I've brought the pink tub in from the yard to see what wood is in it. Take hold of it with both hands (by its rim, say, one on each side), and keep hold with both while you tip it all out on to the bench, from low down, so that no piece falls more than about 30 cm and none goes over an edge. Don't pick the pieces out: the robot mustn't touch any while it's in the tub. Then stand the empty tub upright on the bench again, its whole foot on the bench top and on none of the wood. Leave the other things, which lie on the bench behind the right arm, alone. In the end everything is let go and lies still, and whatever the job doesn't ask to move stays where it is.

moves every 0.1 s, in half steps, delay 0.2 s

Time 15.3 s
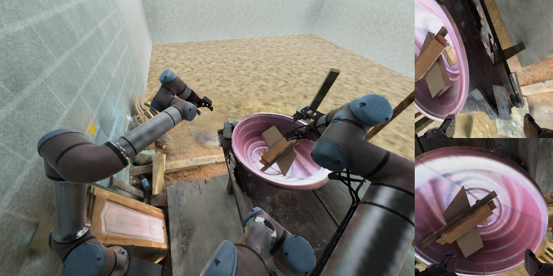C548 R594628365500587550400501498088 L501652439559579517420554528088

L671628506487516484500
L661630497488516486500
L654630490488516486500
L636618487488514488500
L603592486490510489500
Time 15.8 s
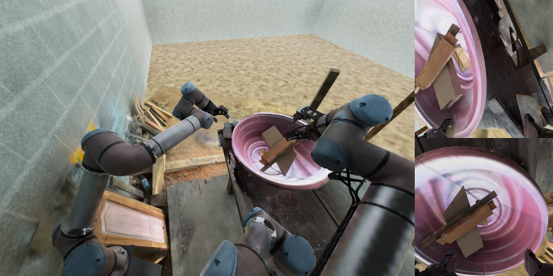C548 R594628365500587550400501498088 L527670441566575506428562531088

L567562490493508493500
L540536494495504497500
L522520497
L512510498
L506506499
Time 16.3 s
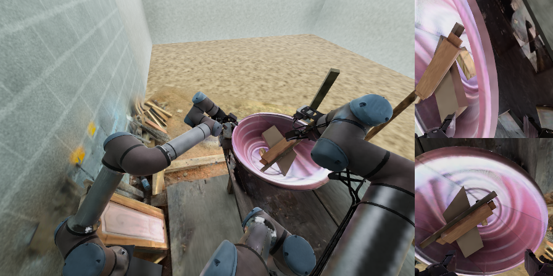C548 R594628365500587550400501498088 L541683440570571499432567532088

L504504497
hold
hold
hold
hold
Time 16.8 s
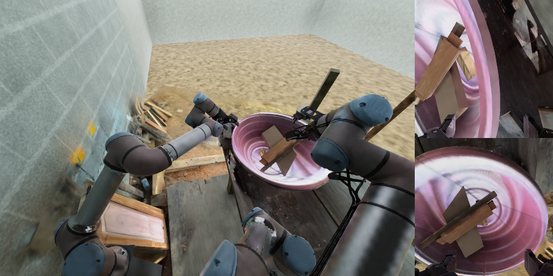C548 R594628365500587550400501498088 L542684440570571499432567531088

hold
R503498504
R510492513498498502500
R523482529496494503500
R540472550495490505500
R560464572493484507500
R579462595491480509500
R601462618490476512500
R620470637488474514500
